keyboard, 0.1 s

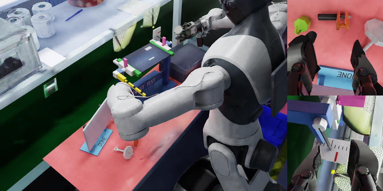R 185 806 1320, -91 25 -32, -24 -97 -9, 36. L -53 1041 828, 19 98 0, -20 4 -98, 44. Camera 1140, 0 69 72, 100 0 0

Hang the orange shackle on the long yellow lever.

L> d1 f1
